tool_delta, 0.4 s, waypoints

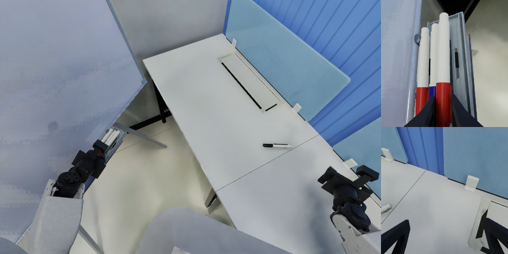R 534 661 178, 53 49 69, 79 -1 -61, 81. L -355 700 277, 3 67 75, 81 42 -41, 18. Base. Head 22 60. Camera 817, 0 87 49, 100 0 0

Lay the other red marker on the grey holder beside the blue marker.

R500500500500500500501 L499499500500500501515 B500500500
